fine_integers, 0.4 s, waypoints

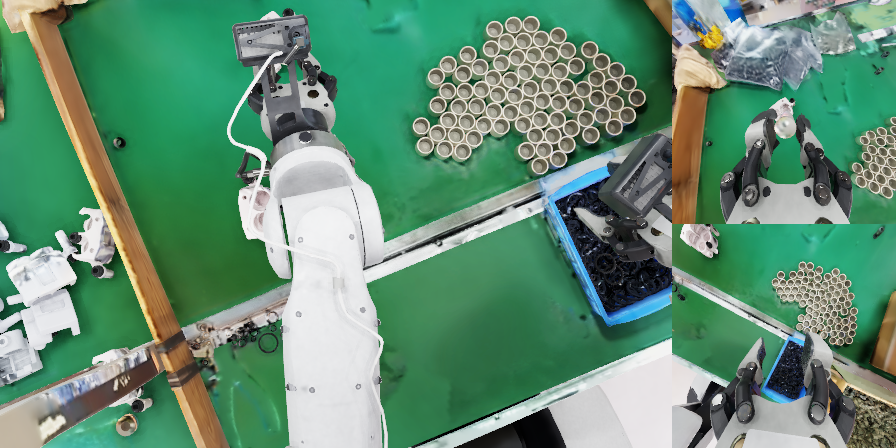R 453 -137 220, 55 33 -77, 52 -85 1, 52. L 722 134 191, 88 -9 -47, -14 -99 -7, 25. Camera 488 143 820, 5 0 -100, -33 -94 -1
45305,-13693,21960,-26941,-7594,-9810,5163,72204,13391,19142,26749,-2490,16071,2456

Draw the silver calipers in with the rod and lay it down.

45311,-13676,21945,-26935,-7614,-9808,5170,66280,12780,18568,26418,-2618,16029,0
